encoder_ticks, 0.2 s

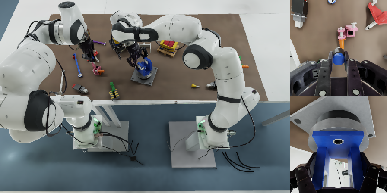R joints 37 41 20 -71 -6 76 13, 343 45 89, -42 -41 -81, 70 -72 1, 75. L joints -4 -38 -11 -150 -8 112 -88, 332 345 181, -2 -1 -100, 99 -13 -2, 24. Camera -294 6 982, 42 2 -91, 1 -100 -2
2468,2516,2270,1243,1978,2909,2199,75,2008,1612,1923,336,1953,3317,1048,24

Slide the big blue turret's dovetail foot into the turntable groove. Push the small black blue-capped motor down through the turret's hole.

2440,2493,2265,1205,2033,2947,2262,36,2008,1612,1923,336,1953,3317,1048,0
